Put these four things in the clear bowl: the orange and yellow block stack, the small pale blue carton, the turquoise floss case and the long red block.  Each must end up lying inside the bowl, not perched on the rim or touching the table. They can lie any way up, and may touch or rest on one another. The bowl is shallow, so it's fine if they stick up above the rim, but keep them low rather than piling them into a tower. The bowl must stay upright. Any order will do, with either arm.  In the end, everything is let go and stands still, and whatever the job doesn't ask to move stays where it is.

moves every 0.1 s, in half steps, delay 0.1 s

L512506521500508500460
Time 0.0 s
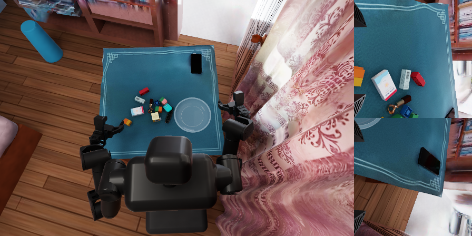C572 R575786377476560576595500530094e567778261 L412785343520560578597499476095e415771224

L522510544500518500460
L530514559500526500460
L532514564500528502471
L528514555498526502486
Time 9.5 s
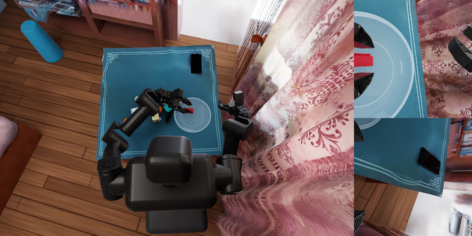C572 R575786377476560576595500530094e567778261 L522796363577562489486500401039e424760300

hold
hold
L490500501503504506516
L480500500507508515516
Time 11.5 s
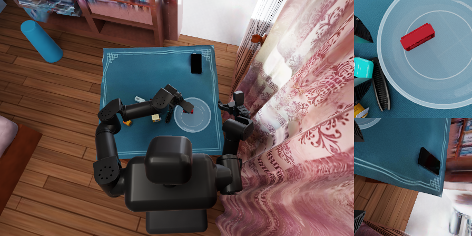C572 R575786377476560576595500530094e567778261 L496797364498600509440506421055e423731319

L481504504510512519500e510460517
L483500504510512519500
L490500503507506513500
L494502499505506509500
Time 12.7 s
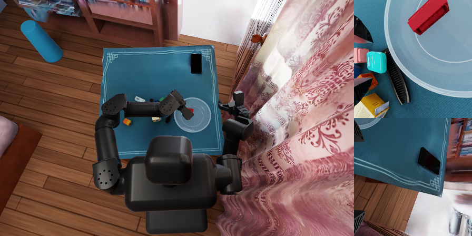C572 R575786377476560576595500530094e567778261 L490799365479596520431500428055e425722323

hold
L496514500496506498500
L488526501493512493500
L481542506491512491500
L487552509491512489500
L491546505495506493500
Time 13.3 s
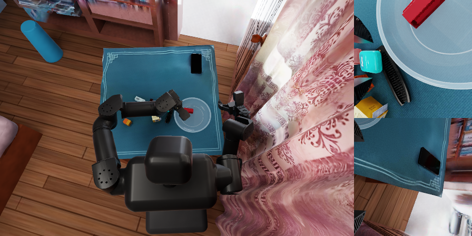C572 R575786377476560576595500530094e567778261 L488806366487598517423501436055e422724322

L491534505
L498516502500500500460
L500502500500500500460
L502486500500500500460
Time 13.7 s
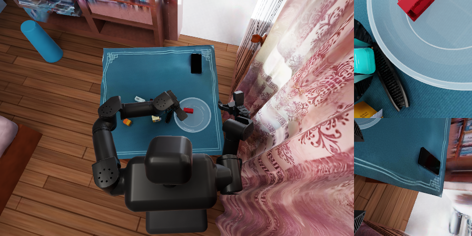C572 R575786377476560576595500530094e567778261 L487810367487598516424501435041e421726321

L500476498498500500460
L502444502500500500460
L500422504502500500460
L503444506
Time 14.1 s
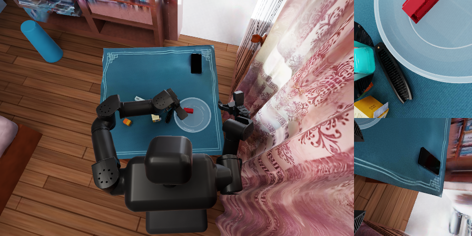C572 R575786377476560576595500530094e567778261 L487801366487598515423499436041e420723321

L502480504
hold
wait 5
L513494491500508500490
L528490483500516500490
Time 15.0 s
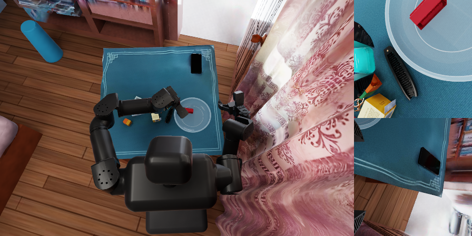C572 R575786377476560576595500530094e567778261 L488798366487598516423500437041e420721322

L545486474500528500490
L554486467500536500490
L556490464500538500490
L558494464500540500490
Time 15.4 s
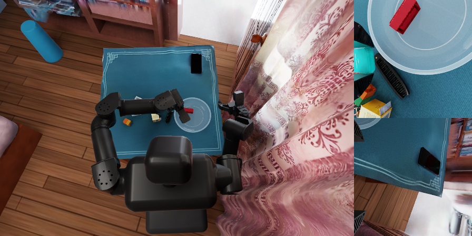C572 R575786377476560576595500530094e567778261 L497795360491598518410500456041e423719323

L558498464500540500490
L558500464500538500490
L556510466500538500490
L554518467500540500490
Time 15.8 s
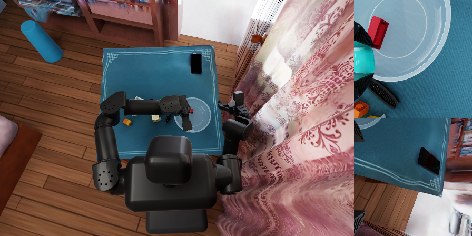C572 R575786377476560576595500530094e567778261 L510796352497598519401500483041e428719324

L536542478500530500490
L521562488502520500490e521538494
L505548492500510502490e509538493
L503536490
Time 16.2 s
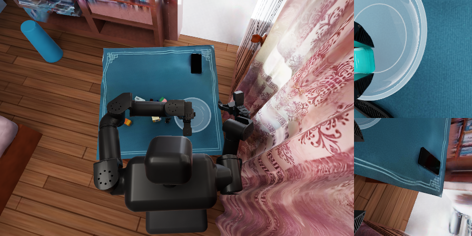C572 R575786377476560576595500530094e567778261 L514805349500598520400500499041e432722324

L504532500
L502524498500502500517
L500508496500502500517
L502484498500500500514
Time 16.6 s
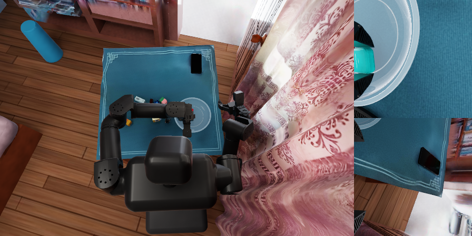C572 R575786377476560576595500530094e567778261 L515808349500598520400500499050e433725323

L502470500500500500506e494504497
L504448504e490498499
L504438498
L504458498
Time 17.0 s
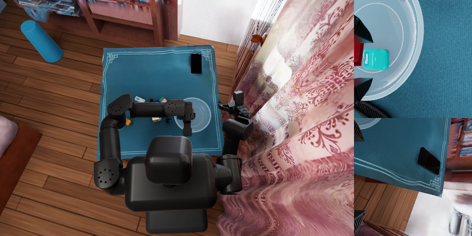C572 R575786377476560576595500530094e567778261 L515799348499598519400500499056e432724323

L502484502
hold
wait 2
L474498497496494498500
L450498497492488495500
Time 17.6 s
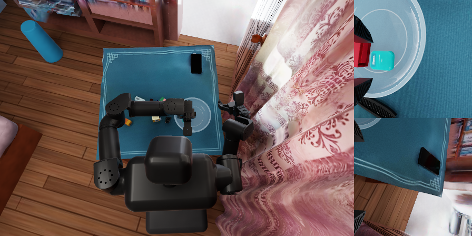C572 R575786377476560576595500530094e567778261 L513797348500598519400501498056e428723323

L434498497487482493500
L432496493483478490500
L442496496487480491500
L444496496487480491500
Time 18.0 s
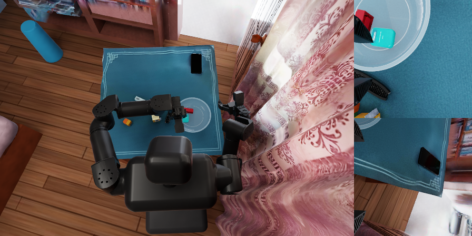C572 R575786377476560576595500530094e567778261 L499796348504599509401505484056e415723320

L438498494485478490500
L442498498487480491500
L442498494487482491500e441514464
L436498493485478490500e440514458
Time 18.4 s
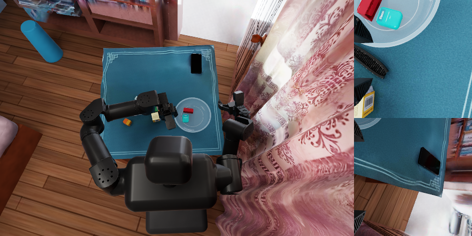C572 R575786377476560576595500530094e567778261 L487796347510600500405509469056e403724314

L440500496487480491500
L442500496487480491500
L436500493485478490500
L440500498487480493500
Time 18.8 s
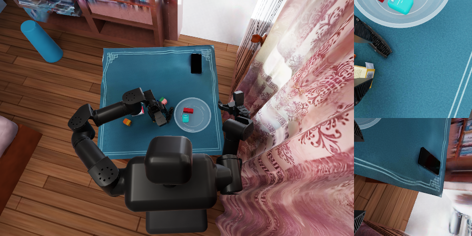C572 R575786377476560576595500530094e567778261 L474795345517598491412511454056e392725306

L440500498487482493500
L434502497485478490500
L438504500487478493500
L440504500487480493500
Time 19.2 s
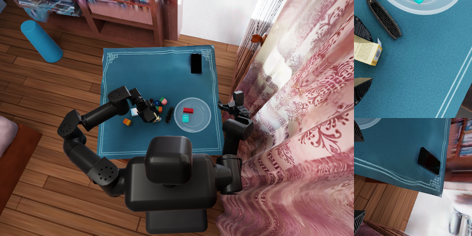C572 R575786377476560576595500530094e567778261 L461795344524596484420510441056e384724298

L436502497485478490500e470508457
L436504499487478493500e474508459
L438506498487480491500
L434506497485478490500
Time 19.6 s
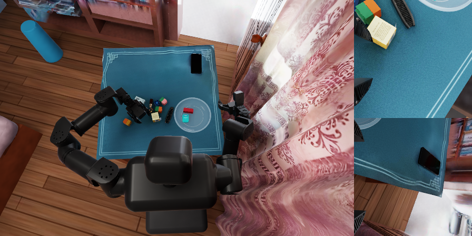C572 R575786377476560576595500530094e567778261 L450795343533592478429509430056e378724290

L436508499487478493500
L438508498487480493500
L440506498487480493500
L442508500486482495500
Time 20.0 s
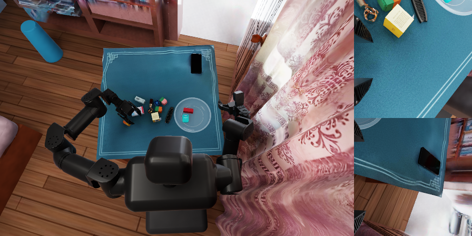C572 R575786377476560576595500530094e567778261 L437796343542587475441505419056e375724285

L462506498490488495500
L470506499494490497500
L472504499496492498500
L472504499496494498500
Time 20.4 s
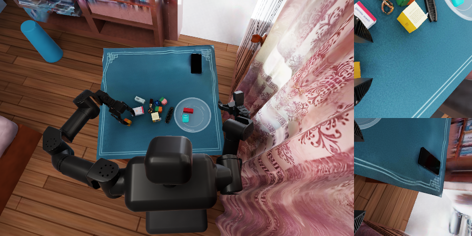C572 R575786377476560576595500530094e567778261 L430797342547585474447503415056e373723283

L476504500496494500500
L482504500496494500500
L486504499
L486504499498496498500
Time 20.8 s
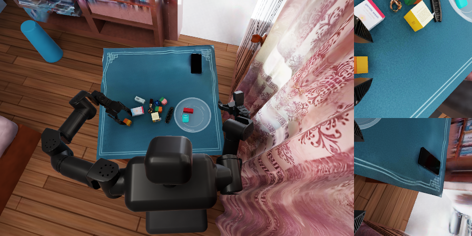C572 R575786377476560576595500530094e567778261 L426797342548584474450501413056e373723282

L486504499496496498500
L486504501
L490502501498498500500
hold
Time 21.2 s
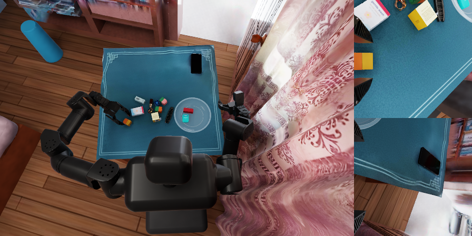C572 R575786377476560576595500530094e567778261 L424797342549583473452500412056e373724281

hold
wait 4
L500516498
L500530498
L500548498
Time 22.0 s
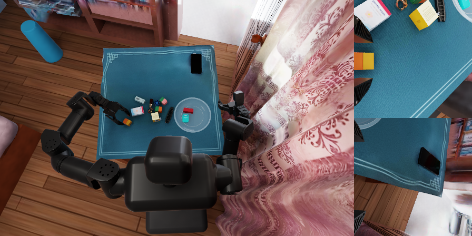C572 R575786377476560576595500530094e567778261 L424800342550582473452501412056e374725282

L500558498
L498548496
L498534496
L500514500500498500460
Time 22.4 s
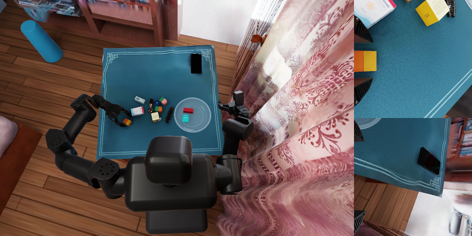C572 R575786377476560576595500530094e567778261 L424809342550582473452500412056e375728283

L500504498500498500460
L498488500500498500460
L498476498500500500470
L498446502500500502470
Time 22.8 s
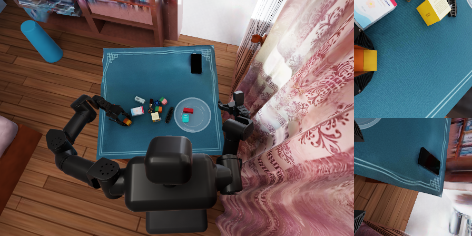C572 R575786377476560576595500530094e567778261 L424807341550582473452500412031e375727283

L500422502500500500470
L499444506
L500482504
hold
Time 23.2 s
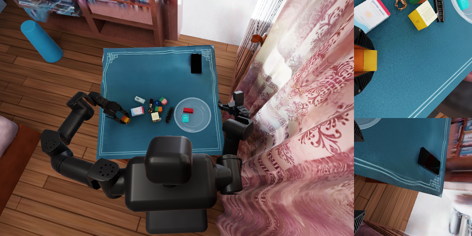C572 R575786377476560576595500530094e567778261 L424798342550582473452500412031e373724281

hold
L522492500500498500490
L546484501500496500490
L564484499500494500490
L570486499502492500490
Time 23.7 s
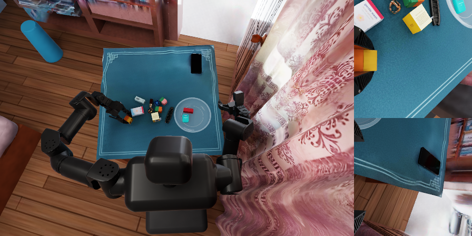C572 R575786377476560576595500530094e567778261 L432796342551582474456500410031e373723281

L573488497502494500490
L546492499
L550496499500496500490
L562500502500492500490
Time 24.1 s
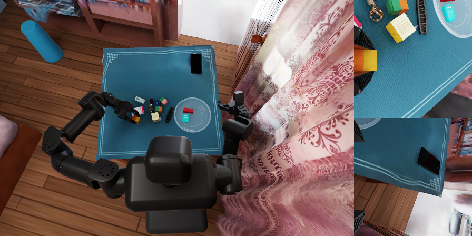C572 R575786377476560576595500530094e567778261 L443795342552583477460500408031e373723282

L577498496500494498490
L553498497e509518509
L553498497500496500490e513520511
L564500499500492500490
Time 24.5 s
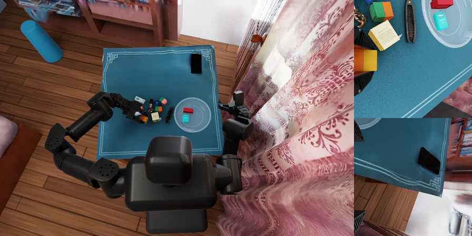C572 R575786377476560576595500530094e567778261 L455794343553582480465500406031e376726285

L579498496500492500490
L555498498
L555498498502496500490
L562500500502492500490
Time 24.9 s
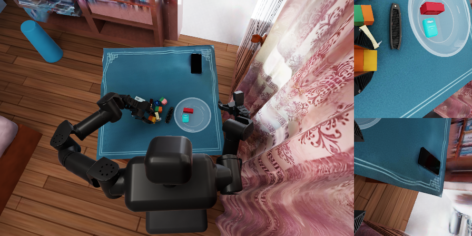C572 R575786377476560576595500530094e567778261 L467795343554583483470500405031e379729290

L577498496500494498490
L552498499
L552498499500496500490
L564498501500492500490e536530526
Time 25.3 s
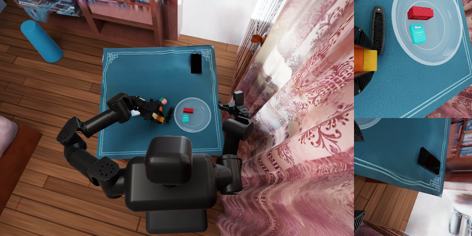C572 R575786377476560576595500530094e567778261 L479795343554583485475500403031e385732295

L579496496500494500490e545536529
L555498498500494500490
L552498499502494498490
L562500502502492500490
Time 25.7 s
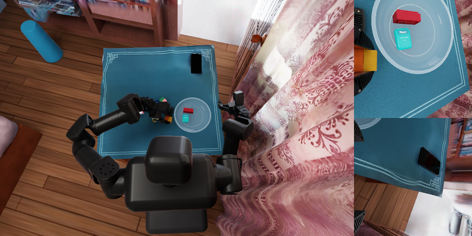C572 R575786377476560576595500530094e567778261 L492795343555583489480500402031e392737300

L577498494500494500490
L553498497
L552498499500496498490
L562502502500490500490
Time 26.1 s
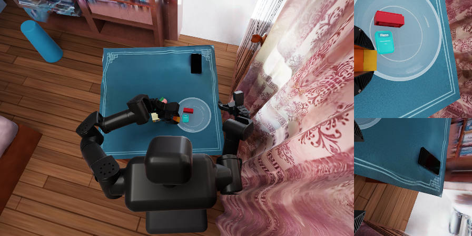C572 R575786377476560576595500530094e567778261 L504794343556583491484500401031e401741305

L575500496500492500490
L550500499
L550506501500494500490
L560514504500490500490e562530506
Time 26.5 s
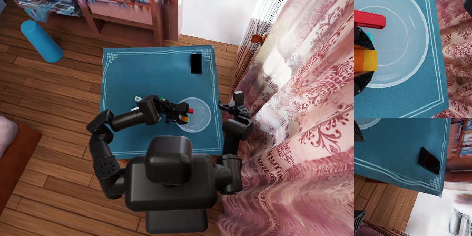C572 R575786377476560576595500530094e567778261 L517795343556583494489501401031e412745309

L575514498498492500490
L548510499
L528532501500496500490
L522558504
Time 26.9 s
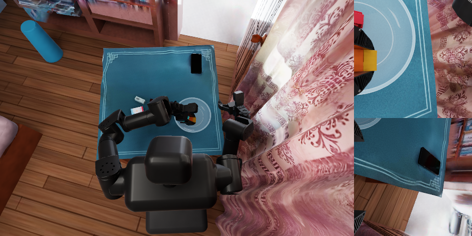C572 R575786377476560576595500530094e567778261 L527798343556582497493501400031e422749310

L517548494
L506536497
L500536502502498500490
L498526498500498500517
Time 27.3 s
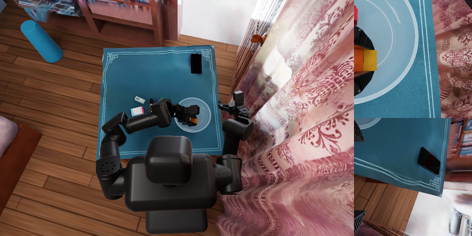C572 R575786377476560576595500530094e567778261 L530807343556583497494501400031e424752308

L498508498500498500517
L498484504500498500514
L498470502500500500507
L500448504
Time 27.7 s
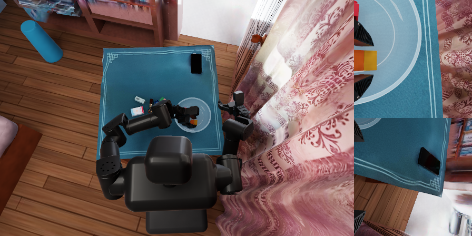C572 R575786377476560576595500530094e567778261 L530805342556582497494500400046e424752308

L500434502
L502454504
L504482502
hold
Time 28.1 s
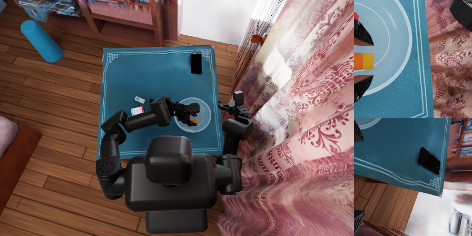C572 R575786377476560576595500530094e567778261 L530797342557582497494500400047e424749310

hold
L479500510500494500539
L458500522502488498539
L438500532502480496530
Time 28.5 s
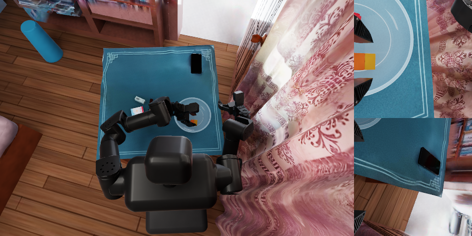C572 R575786377476560576595500530094e567778261 L526797345557582500498501400074e421750308

L434498531503476494513
L439498528503476494500
L439500526503476494500
L437498528503474494500
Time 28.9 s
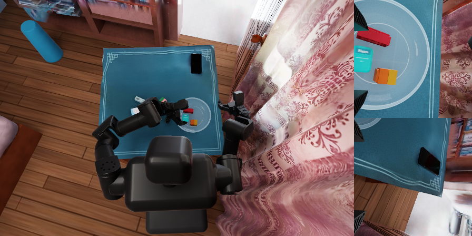C572 R575786377476560576595500530094e567778261 L513796351560580511515503401087e412754301

L439500528503476494500
L441498526505476494500
L435500529505474494500
L439500526503476494500
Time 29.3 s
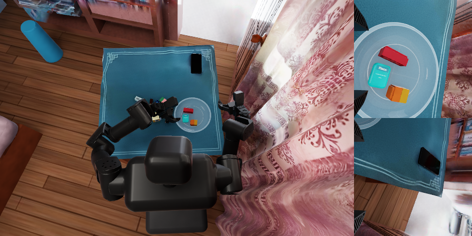C572 R575786377476560576595500530094e567778261 L501796357559577525533505406087e406758293

L437500528503476494500
L435500529503474494500
L437502528503476494500
L439502526503476494500
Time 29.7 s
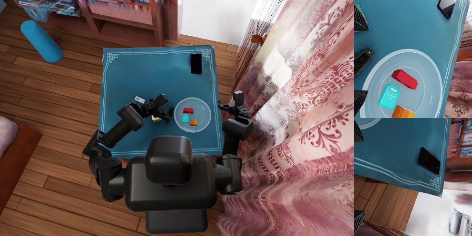C572 R575786377476560576595500530094e567778261 L488796363557574536549505413087e402761284

L435500529503474494500
L439500528503476494500e483504468
L437502528505476494500e483504466
L430504531504474496500
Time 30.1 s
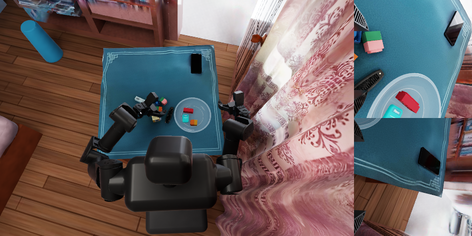C572 R575786377476560576595500530094e567778261 L476795369553570548563505423087e399763277

L435506527502476496500
L439504528503476494500
L434504531503474492500
L439506528503476494500
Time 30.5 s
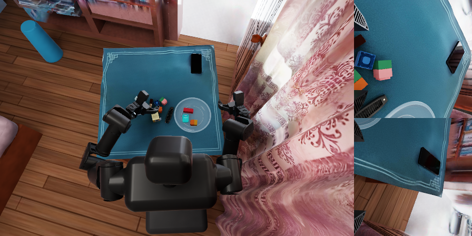C572 R575786377476560576595500530094e567778261 L463796375546567558576504435087e399766271

L437506528503476494500
L441506526503476494500
L445508524502478496500
L464506516502486496500
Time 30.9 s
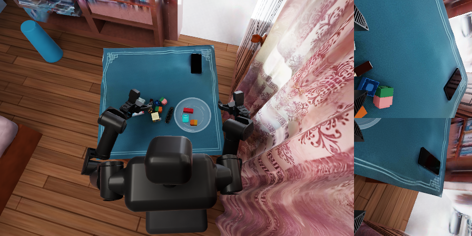C572 R575786377476560576595500530094e567778261 L451797380539564566586502448087e401768267

L469504513500490498500
L471504513500490498500
L475502511502492498500
L481504508500494500500
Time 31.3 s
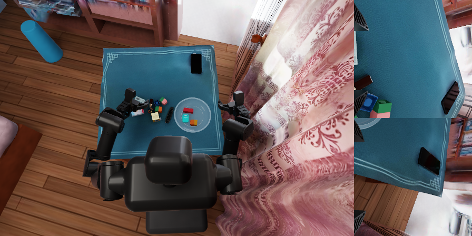C572 R575786377476560576595500530094e567778261 L446797383536563569589501454087e402769265

L481504508500494500500
L485502509
L485500507502496500500
L485502505
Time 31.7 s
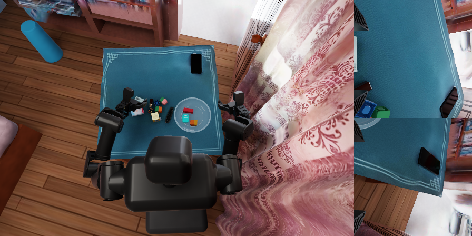C572 R575786377476560576595500530094e567778261 L444797384534562570590501456087e402769265

L485502507500496500500
L487502505
L492502503
L496500502
